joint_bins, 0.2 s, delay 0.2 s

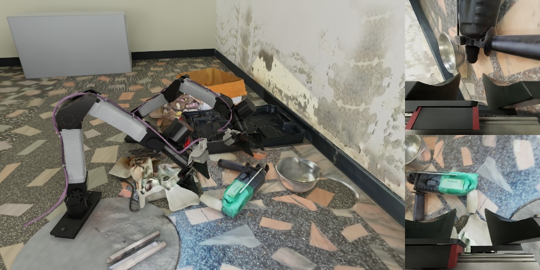R joints 24 97 56 0 29 35, 423 -196 111, 80 -19 -57, -34 -93 -17, 75. L joints -16 146 128 -27 29 95, 621 77 89, 46 -63 -63, -64 26 -72, 58. Camera 523 -958 729, -12 87 -48, 99 13 0

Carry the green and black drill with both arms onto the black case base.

126 136 127 136 127 126 223 126 131 126 135 125 127 172
